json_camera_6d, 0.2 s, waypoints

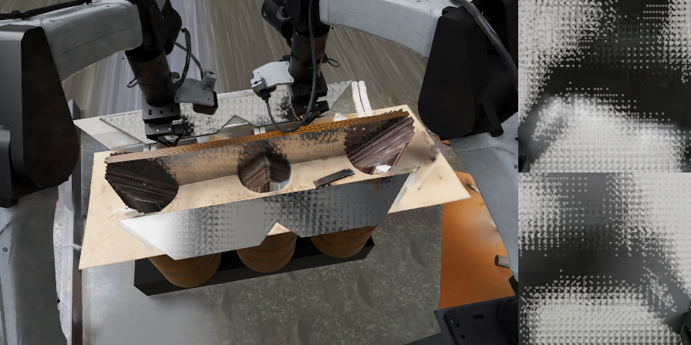R 86 -146 680, 1 45 89, -17 -88 45, 91. L -179 -100 655, -3 45 89, 17 88 -44, 91. Camera 532, -2 -56 -83
{"right": {"position": [0.086, -0.146, 0.680], "rotation": [-0.984, 0.162, -0.066, -0.175, -0.876, 0.449], "gripper": 0.091}, "left": {"position": [-0.179, -0.100, 0.655], "rotation": [0.984, -0.140, 0.110, 0.174, 0.880, -0.442], "gripper": 0.091}}

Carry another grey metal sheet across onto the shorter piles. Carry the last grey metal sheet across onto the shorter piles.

{"right": {"position": [0.085, -0.147, 0.684], "rotation": [-0.981, 0.177, -0.077, -0.193, -0.877, 0.441], "gripper": 0.050}, "left": {"position": [-0.178, -0.102, 0.655], "rotation": [0.982, -0.163, 0.091, 0.187, 0.881, -0.434], "gripper": 0.050}}
